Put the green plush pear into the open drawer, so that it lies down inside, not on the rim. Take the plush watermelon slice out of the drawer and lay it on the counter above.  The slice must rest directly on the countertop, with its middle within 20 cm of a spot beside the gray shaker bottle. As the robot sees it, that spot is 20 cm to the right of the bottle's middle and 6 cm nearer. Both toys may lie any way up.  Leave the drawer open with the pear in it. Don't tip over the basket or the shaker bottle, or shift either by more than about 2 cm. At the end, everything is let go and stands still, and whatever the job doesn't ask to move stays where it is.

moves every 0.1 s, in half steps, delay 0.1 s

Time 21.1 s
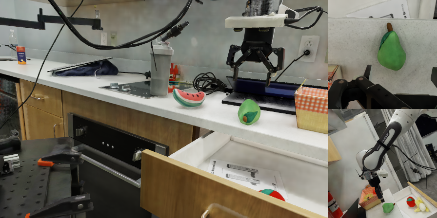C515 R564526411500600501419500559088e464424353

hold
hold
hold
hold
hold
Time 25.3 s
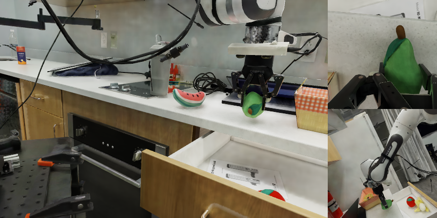C515 R568541409504600499416504554053e470430354

R468478492503498509490
R469480494504498507490
R472478494504500507490
R476478492503498506490
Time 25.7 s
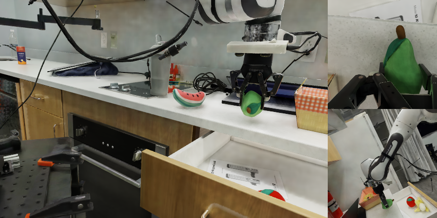C515 R566541409503600499416503554053e469429354

R483482494
R489490497
R496498501
R500504503
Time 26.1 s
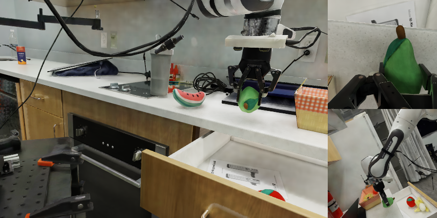C515 R563537408500600500415500553053e467426353

R503506503
R506504503
R507504502
R507504502
R507502502
R507502502
R507502502
R506502503
R506502503
R506502503
R506502503
R506502503
R506502503
R506502503
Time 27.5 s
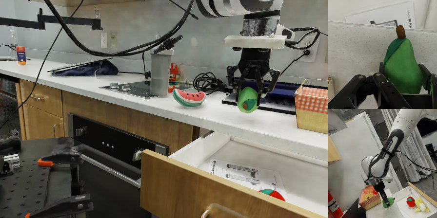C515 R563538408500600500415500553053e467426353

R504500502
hold
hold
hold
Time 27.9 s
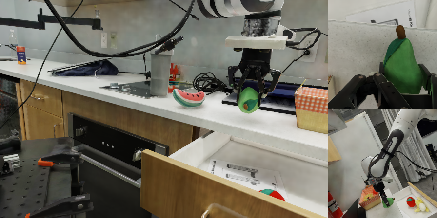C515 R563538408500600500415500553053e467427353

hold
R492492491500502500490
R485484481
R466476453501512499490
R444466424503522497490
R415478388504532496490
R390492362504540496490
R385540366504544496490
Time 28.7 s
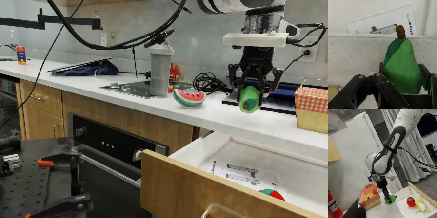C515 R561536400501600504420498560053e463422349

R388582380504546496490
R414622425500536497490
R439648462500524500490
R463658491500514500490
